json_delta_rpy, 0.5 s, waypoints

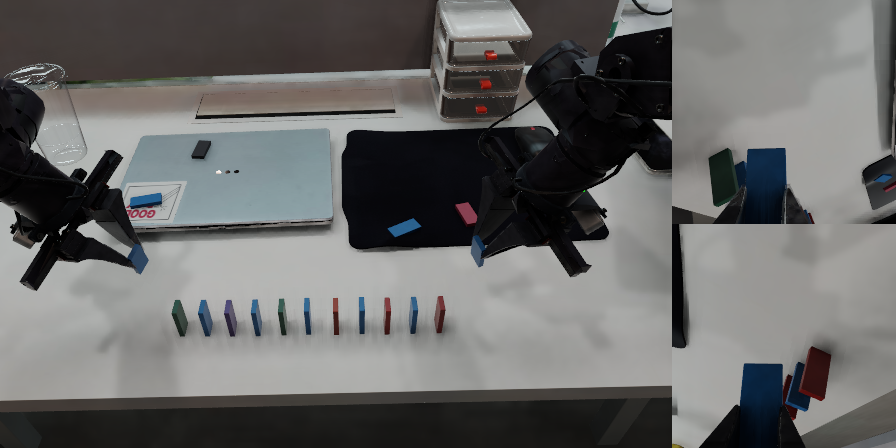R 313 -144 99, 12 44 -89, -92 -28 -26, 19. L 344 262 87, 10 -46 -88, 87 -38 30, 19. Camera -100 35 520, 74 -2 -68, -5 -100 -3

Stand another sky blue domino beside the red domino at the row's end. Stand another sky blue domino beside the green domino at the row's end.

{"right": {"position": {"x": -28.0, "y": -1.1, "z": -30.3}, "rotation": {"roll": 6.2, "pitch": 12.6, "yaw": -11.0}, "grip": 0.00}, "left": {"position": {"x": -37.3, "y": -0.2, "z": -20.3}, "rotation": {"roll": -5.1, "pitch": 14.7, "yaw": 12.1}, "grip": 0.00}}
